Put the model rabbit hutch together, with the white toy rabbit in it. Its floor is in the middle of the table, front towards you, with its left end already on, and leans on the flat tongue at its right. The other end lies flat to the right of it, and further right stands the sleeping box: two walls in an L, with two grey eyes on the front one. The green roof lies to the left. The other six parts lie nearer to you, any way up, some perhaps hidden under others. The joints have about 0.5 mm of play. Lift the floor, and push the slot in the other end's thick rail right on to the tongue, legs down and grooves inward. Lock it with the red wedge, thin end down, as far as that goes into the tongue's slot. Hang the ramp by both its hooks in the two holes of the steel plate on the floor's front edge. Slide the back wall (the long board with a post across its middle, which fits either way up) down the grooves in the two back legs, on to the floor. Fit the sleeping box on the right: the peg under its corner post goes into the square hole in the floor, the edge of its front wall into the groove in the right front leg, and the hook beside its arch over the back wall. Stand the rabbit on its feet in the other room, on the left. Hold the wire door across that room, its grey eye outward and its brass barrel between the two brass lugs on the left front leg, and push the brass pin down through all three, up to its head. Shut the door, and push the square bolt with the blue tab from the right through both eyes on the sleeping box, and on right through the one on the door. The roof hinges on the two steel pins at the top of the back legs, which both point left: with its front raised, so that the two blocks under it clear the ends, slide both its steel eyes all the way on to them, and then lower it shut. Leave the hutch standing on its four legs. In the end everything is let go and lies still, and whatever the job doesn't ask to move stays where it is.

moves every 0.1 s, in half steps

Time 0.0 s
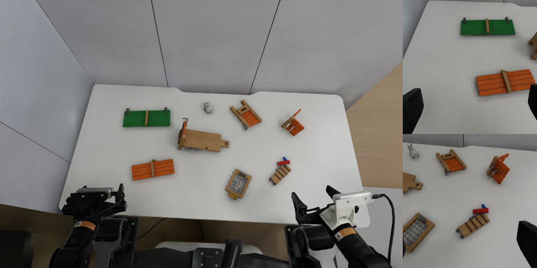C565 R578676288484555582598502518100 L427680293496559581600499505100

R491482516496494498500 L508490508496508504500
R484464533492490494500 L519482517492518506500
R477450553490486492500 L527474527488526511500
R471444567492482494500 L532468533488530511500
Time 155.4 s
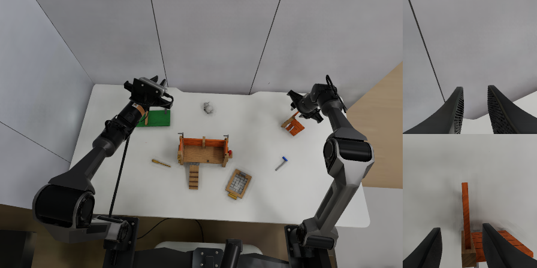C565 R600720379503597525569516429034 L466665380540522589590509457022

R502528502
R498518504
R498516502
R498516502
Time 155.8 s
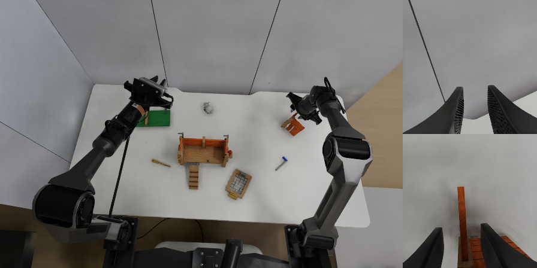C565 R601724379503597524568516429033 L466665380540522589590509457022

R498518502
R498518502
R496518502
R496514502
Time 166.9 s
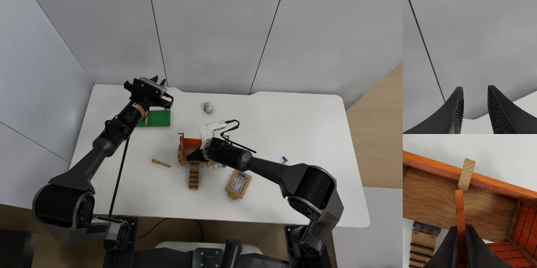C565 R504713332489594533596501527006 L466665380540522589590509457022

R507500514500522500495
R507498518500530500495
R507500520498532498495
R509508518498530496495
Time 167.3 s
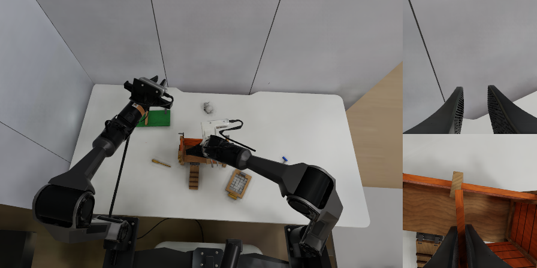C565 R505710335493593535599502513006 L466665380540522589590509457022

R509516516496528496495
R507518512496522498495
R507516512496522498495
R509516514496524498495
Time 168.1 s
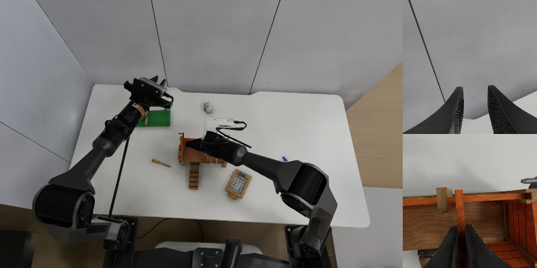C565 R507710338500593536600502494006 L466665380540522589590509457022

R500516502
R500516500
R500514500
R500508500
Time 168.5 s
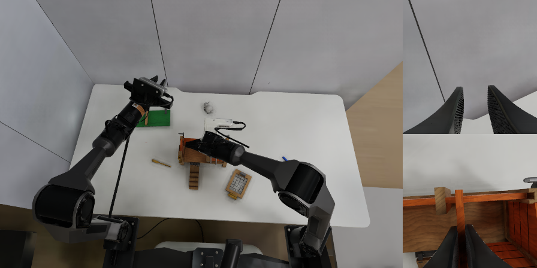C565 R507712338502594535600501494006 L466665380540522589590509457022

hold
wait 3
R500500498498498502495
hold
R500502498
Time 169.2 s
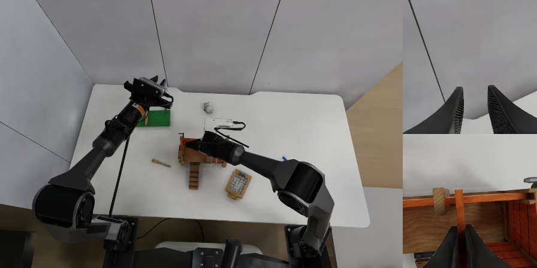C565 R507712338502594534600500493006 L466665380540522589590509457022

R502506498
R502506498
R500506498
R498506498
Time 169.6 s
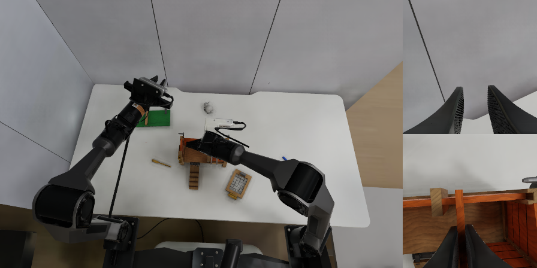C565 R507712338502594534600500493006 L466665380540522589590509457022

R498508498
R498508498
R498510498
R496508500
R494506502
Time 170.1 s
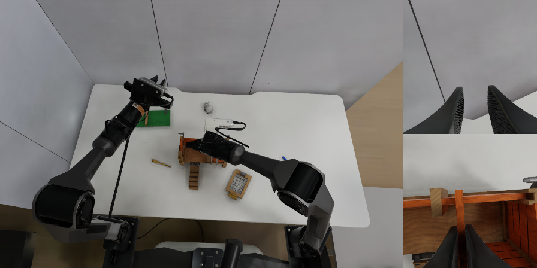C565 R507713338502594534600500493006 L466665380540522589590509457022

R496506496
R496504490
R496506494
R498508502
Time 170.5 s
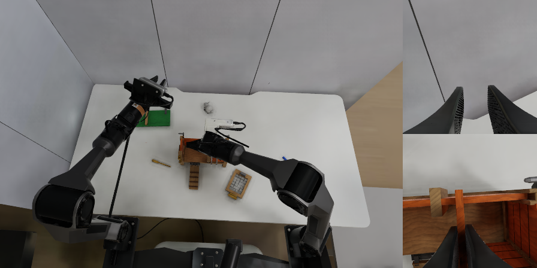C565 R507713338502594534600500493006 L466665380540522589590509457022

R498508500
R498508500
R498508498
R498508498
R498508498
R498506498
R498506498
R498506498
R498504498
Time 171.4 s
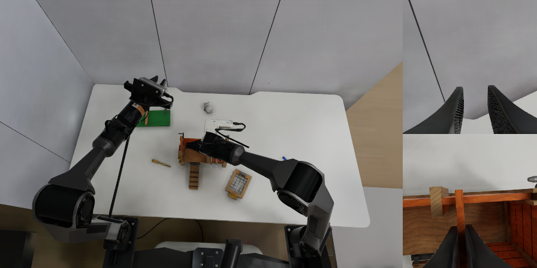C565 R507714338501594534600501494006 L466665380540522589590509457022

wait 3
R500502498
R498506496
R498508498
R500510500
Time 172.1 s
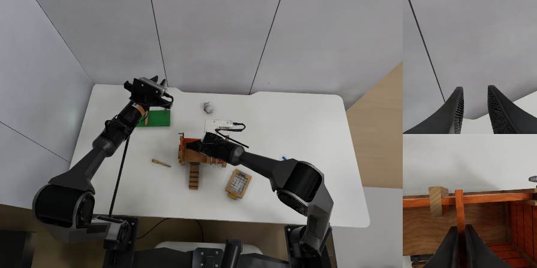C565 R507715338501594534600501494006 L466665380540522589590509457022

R500508500
R500504500
hold
hold
R500502500502500500540
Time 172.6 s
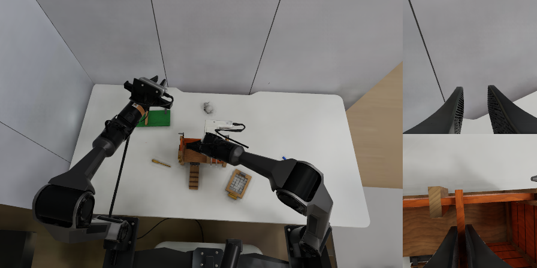C565 R507715338501594534600501494006 L466665380540522589590509457022

R500502500502500500540
R500502500500500500540
R498500500500498500521
R498498498500498500507
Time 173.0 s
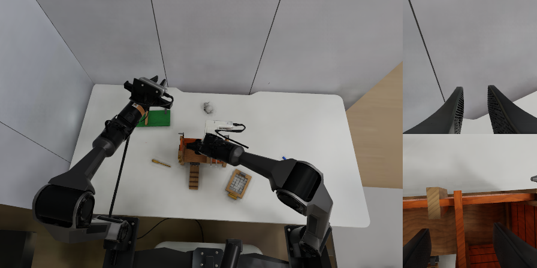C565 R507716338501594534600501493055 L466665380540522589590509457022

hold
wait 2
R500470492
R499442486
R491440512498486500500
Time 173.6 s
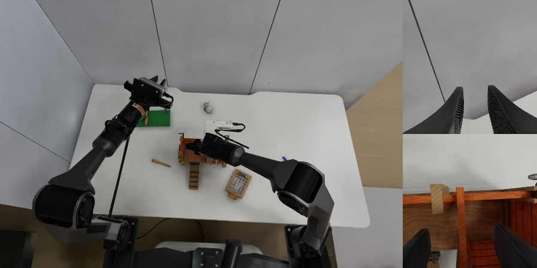C565 R507713338501594534600501495056 L466665380540522589590509457022

R486450539494476500500
R485474565494464500500
R492498578492460498500
R497510554494472496500
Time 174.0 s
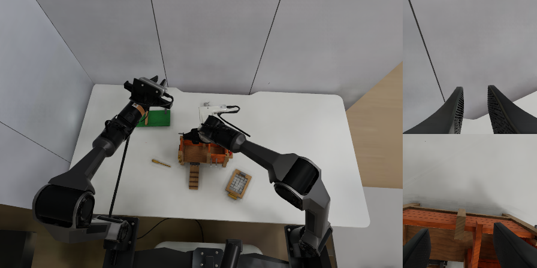C565 R503708348493595532599502514056 L466665380540522589590509457022

R499512554496472498500
R497512564496470500500
R497508554498472500500
R501510562500472502500
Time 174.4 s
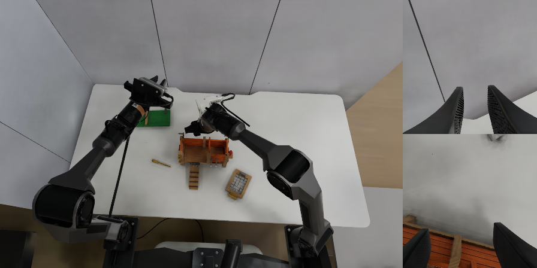C565 R503711357489595529595502530056 L466665380540522589590509457022

R503514568500470504500
R499512558500472504500
R503514564502470506500
R507514572506468506500
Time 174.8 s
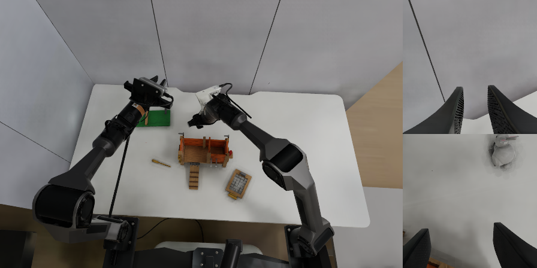C565 R503714368483595527589503545056 L466665380540522589590509457022

R505510562506472506500
R507514566508472508500
R510518574510470510500
R507514566510472510500
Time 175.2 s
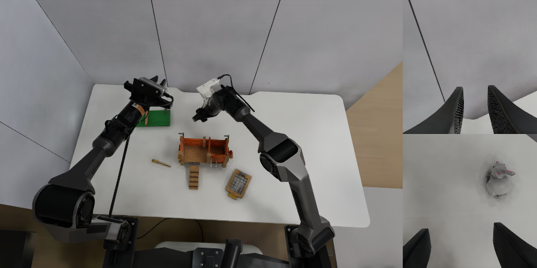C565 R504719378475593527580504560056 L466665380540522589590509457022

R509516570512472509500
R513516567514474509500
R513514563514476509500
R508508544510484508500
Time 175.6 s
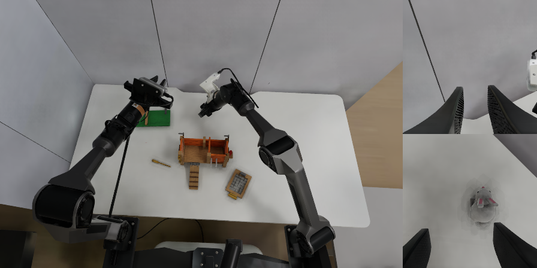C565 R507723388468591528570503571056 L466665380540522589590509457022

R506508536510490508500
R503510530508492506500
R499510528508492506500
R501510524506494506500
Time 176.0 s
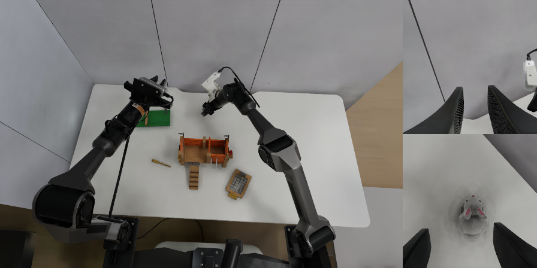C565 R508727391465589529566502575056 L466665380540522589590509457022

R501508522506496506500
R503504522506498506500
R503502522506498506500
R503500522506498506500
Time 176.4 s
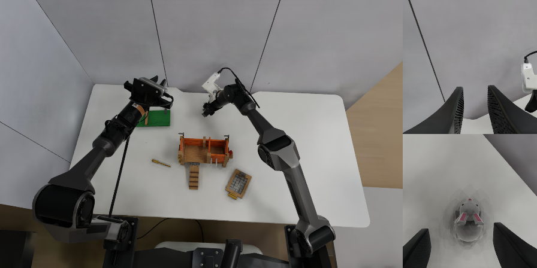C565 R508730393463588529564501577056 L466665380540522589590509457022

R501500520506498506500
R501496516504500506500
R501492514
R501488512
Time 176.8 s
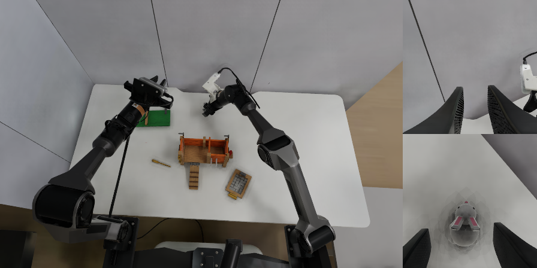C565 R508731394462588530563501577056 L466665380540522589590509457022

R500486510
R500488508
R500488508
R500490506
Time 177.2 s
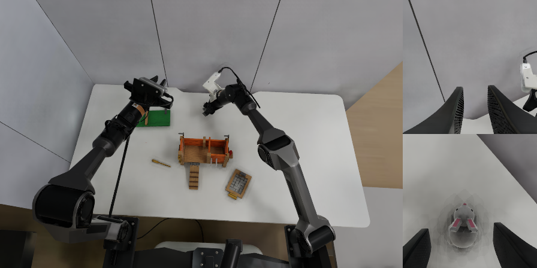C565 R508731395462587530564501577056 L466665380540522589590509457022

R500492504
R500494502
R500496502
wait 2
R496508500
R492518502500502500500
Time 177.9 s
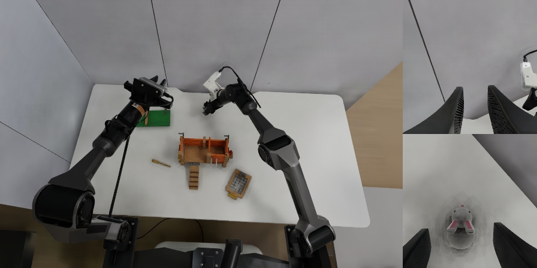C565 R508730395461587531564501577056 L466665380540522589590509457022

R490522502500504500500
R492528502
R494530500
R494528500
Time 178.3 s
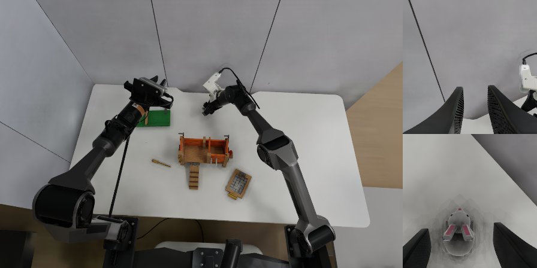C565 R508733396461587532565502576056 L466665380540522589590509457022

R494526500
R494524500
R494520500
R494514498
